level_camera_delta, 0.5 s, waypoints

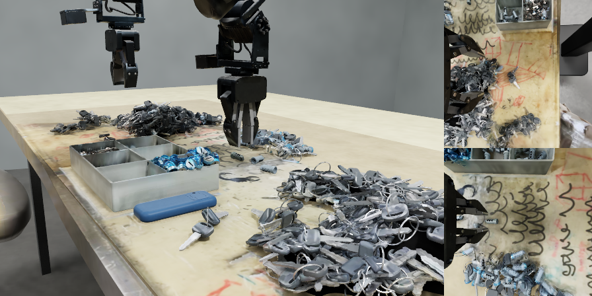R 39 178 771, 1 100 0, 79 0 61, 27. L -229 90 951, 1 100 -1, -55 1 84, 68. Camera 226, 0 25 97, 100 -1 0

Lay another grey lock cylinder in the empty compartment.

R499530501499499501501 L500500500500500500501
